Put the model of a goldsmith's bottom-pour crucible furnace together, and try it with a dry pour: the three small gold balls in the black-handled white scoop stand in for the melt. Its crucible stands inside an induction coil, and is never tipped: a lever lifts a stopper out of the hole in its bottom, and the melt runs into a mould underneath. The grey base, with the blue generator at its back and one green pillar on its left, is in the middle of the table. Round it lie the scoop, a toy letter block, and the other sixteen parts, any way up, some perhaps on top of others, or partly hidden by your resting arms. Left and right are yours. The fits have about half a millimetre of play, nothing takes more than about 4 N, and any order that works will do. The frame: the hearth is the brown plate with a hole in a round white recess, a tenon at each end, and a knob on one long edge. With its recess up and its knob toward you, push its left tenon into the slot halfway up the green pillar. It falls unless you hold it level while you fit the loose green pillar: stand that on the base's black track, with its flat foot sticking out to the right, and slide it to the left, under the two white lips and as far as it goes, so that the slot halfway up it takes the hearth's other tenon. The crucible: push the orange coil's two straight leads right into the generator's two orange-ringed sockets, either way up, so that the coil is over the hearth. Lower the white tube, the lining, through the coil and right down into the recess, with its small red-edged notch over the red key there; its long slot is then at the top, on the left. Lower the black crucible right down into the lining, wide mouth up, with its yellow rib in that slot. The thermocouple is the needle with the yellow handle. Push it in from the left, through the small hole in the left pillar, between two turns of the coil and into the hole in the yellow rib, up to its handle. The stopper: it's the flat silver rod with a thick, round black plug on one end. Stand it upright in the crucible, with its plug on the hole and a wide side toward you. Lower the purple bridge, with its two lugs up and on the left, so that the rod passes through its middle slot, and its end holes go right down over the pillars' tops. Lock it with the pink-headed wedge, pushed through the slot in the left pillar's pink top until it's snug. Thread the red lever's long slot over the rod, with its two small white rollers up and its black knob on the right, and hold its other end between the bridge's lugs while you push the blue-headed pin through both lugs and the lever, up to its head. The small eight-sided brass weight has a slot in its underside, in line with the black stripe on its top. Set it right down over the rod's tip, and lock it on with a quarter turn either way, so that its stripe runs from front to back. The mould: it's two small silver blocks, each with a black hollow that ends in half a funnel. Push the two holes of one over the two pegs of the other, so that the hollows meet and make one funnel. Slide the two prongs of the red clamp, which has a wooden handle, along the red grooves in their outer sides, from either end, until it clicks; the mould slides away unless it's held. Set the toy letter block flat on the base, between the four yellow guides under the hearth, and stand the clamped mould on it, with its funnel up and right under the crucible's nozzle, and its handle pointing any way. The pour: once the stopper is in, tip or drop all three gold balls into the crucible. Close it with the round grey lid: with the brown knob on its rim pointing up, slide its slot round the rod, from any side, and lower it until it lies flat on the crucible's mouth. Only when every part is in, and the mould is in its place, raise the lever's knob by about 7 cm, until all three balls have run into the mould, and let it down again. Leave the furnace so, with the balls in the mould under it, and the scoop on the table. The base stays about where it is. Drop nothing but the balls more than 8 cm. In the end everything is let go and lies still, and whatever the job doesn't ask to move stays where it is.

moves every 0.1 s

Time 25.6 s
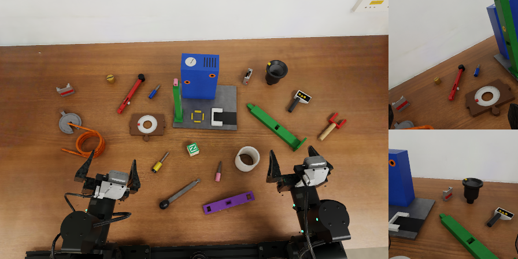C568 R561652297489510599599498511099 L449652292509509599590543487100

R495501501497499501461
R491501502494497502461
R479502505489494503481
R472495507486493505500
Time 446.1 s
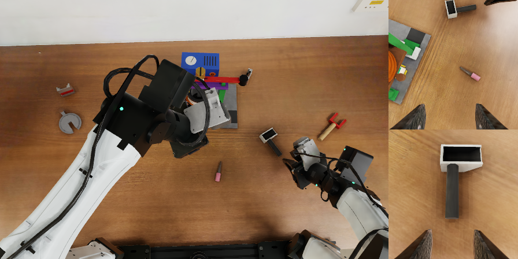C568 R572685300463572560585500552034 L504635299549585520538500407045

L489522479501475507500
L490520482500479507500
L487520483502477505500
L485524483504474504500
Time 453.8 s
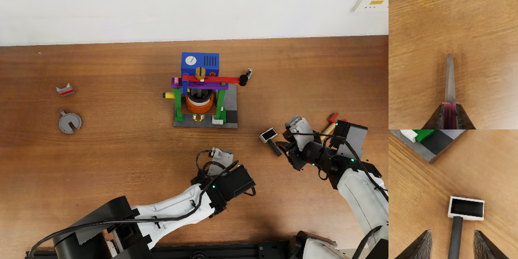C568 R562673311456571555577499563034 L515691288509589544598501478012

R472477518499493501500 L511474514499493484490
R480482515499495501500 L512475511500494485490
R479483512499495501500 L511476510500494484490
R475483511498495501500 L510477511499493483490
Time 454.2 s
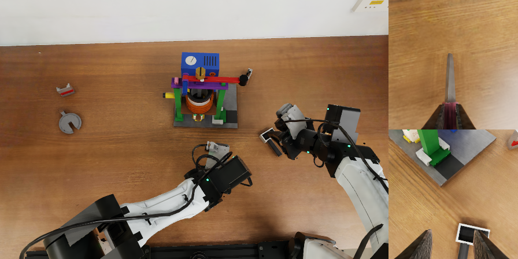C568 R555665316451570552573500569034 L516688291516589544598490484012

R469478513499493501500 L506479512498492482490
R477483511500495501500 L504484507498494486490
R476484508499495501500 L502485505497494486490
R473483506498495500500 L502484505497494485490
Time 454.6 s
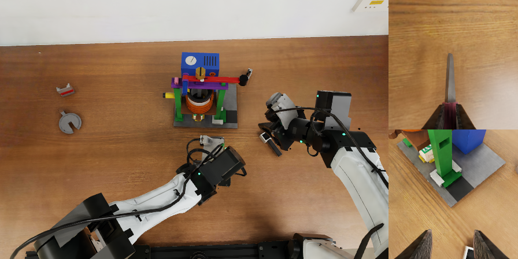C568 R546658319447570548567500574034 L517686294524587543597478491012

R466477508499494501500 L501482508497493483490
R475482507500496501500 L502483506498495486490
R476484505499496501500 L502483505497495486490
R473484502498495500500 L502482506497495485490
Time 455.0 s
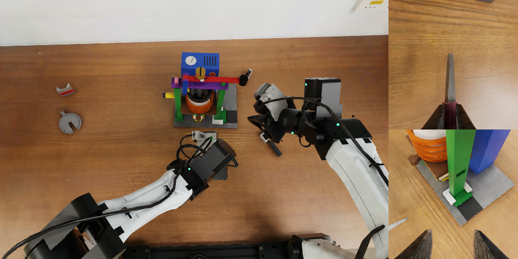C568 R537650320443569545562501578034 L516684297532585542594466498012

R466478502499494501500 L501480508497494483490
R474483503500495501500 L502481506498495485490
R474484501500496501500 L502481505498495485490
R471485500498495500500 L501479506498495484490
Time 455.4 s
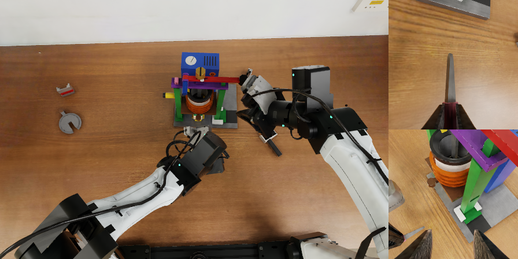C568 R528643320439568541556500583034 L515681301539582543589455504012

R465480499499494500500 L499477508497495482490
R475484501500496500500 L500479505498496486490
R474488505499497499500 L500479504498497485490
R469492509497496498500 L500477505498497483490
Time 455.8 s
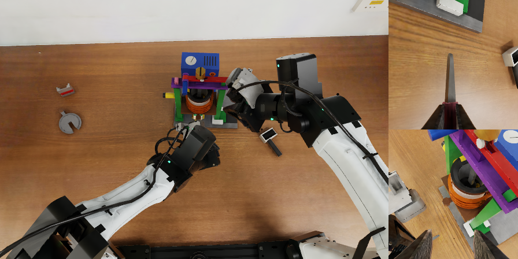C568 R518636320437568537551500586034 L514678304547577543582444510012

R462490512498495497500 L497474507498496481490
R466494512498496497500 L495469508498495478490
R471496511499497497500 L493466509498495476490
R482500508 L489462509499496474490
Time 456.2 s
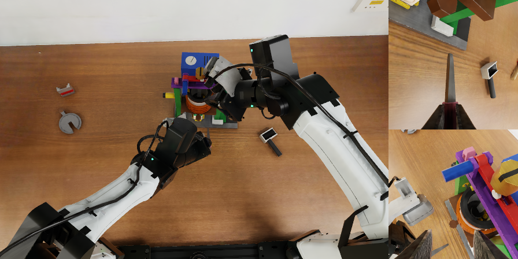C568 R507632324436570533546500589034 L510672309558566547568429516012

R491504505 L487460507499497473490
R497505502 L485458503499499472490
R497505502 L484456500500500472490
R497504502 L482455496501502473490
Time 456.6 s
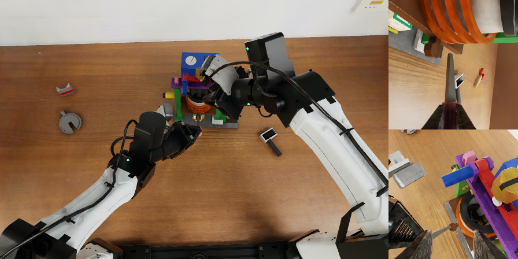C568 R507632324437570533546500589034 L502661314569548554546413518012

R497504501 L481455493501504473490
R497504501 L488464491501505479490
R498503500 L487466488501507480490
L485465486503507480490
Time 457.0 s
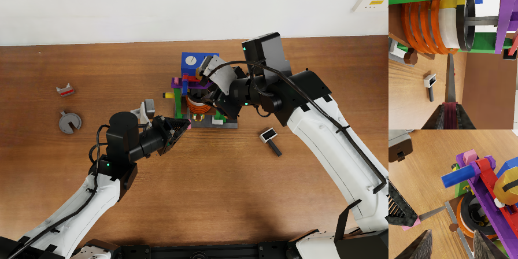C568 R506633324437571532546500589034 L495651315578530556526405514012

L485467487503507483490
L489471491503509483490
L491475496503510483490
L493484498500509485490
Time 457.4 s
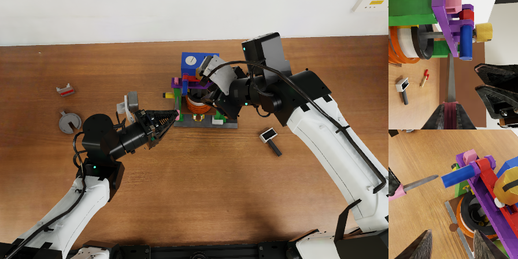C568 R506633324437571532546500589034 L488641317583510555510401502012

L497498499495509489490
L500500501494508492490
L501499503496507494490
L501494505498506496490
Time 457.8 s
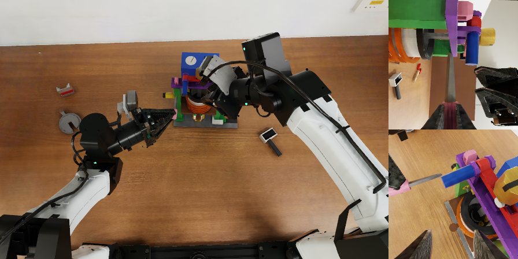C568 R506633324437571532546500589034 L487643318586506551503400507012

L501490506500505497490
L501487508502503497490
L502486509503503498490
L502487511502502498490
